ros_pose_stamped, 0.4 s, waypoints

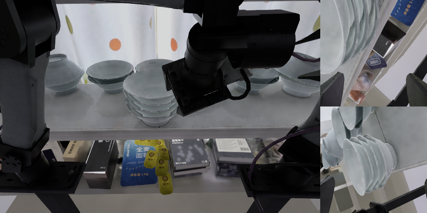R 205 -371 241, 75 46 -48, -33 -37 -87, 87. L 92 -39 190, 61 -2 -79, -74 -36 -56, 60. Camera -241 -10 408, 81 3 -59, 3 -100 -1
right_pose: {position: {x: 0.2051, y: -0.3714, z: 0.2411}, orientation: {x: -0.778, y: 0.365, z: -0.284, w: 0.426}}
right_gripper: {position: 0.0870}
left_pose: {position: {x: 0.0919, y: -0.0387, z: 0.1902}, orientation: {x: -0.780, y: 0.537, z: -0.270, w: 0.173}}
left_gripper: {position: 0.0598}

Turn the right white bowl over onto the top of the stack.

right_pose: {position: {x: 0.2052, y: -0.3713, z: 0.2407}, orientation: {x: -0.778, y: 0.366, z: -0.285, w: 0.424}}
left_pose: {position: {x: 0.0889, y: -0.0351, z: 0.1795}, orientation: {x: -0.772, y: 0.546, z: -0.255, w: 0.203}}
